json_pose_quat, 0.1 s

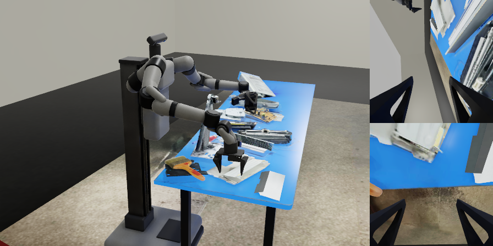R 545 -410 97, 5 -1 -100, 100 -2 5, 88. L 522 226 180, 44 -86 -25, -4 26 -96, 63. Base. Camera 850 -1811 830, -32 88 -34, 94 34 0
{"right": {"position": [0.545, -0.410, 0.097], "rotation": [0.021, 0.714, 0.700, 0.015], "gripper": 0.088}, "left": {"position": [0.522, 0.226, 0.180], "rotation": [0.166, -0.154, 0.776, -0.588], "gripper": 0.063}, "base": [0.000, 0.000, 0.000]}

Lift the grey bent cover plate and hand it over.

{"right": {"rotation": [0.021, 0.714, 0.699, 0.015], "gripper": 0.090}, "left": {"position": [0.522, 0.226, 0.179]}, "base": [0.010, 0.000, 0.001]}
